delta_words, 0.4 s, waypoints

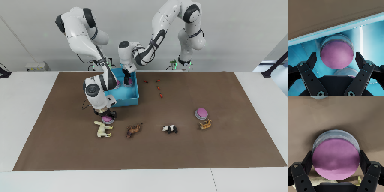R -235 873 435, 2 100 7, 98 -1 -17, 79. L -113 853 764, 0 100 1, -14 1 -99, 88. Camera 891, 2 81 58, 100 -2 0

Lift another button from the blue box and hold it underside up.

R down 1 away 2 tipaway 0 close 40 L left 3 down 18 near 2 cw 1
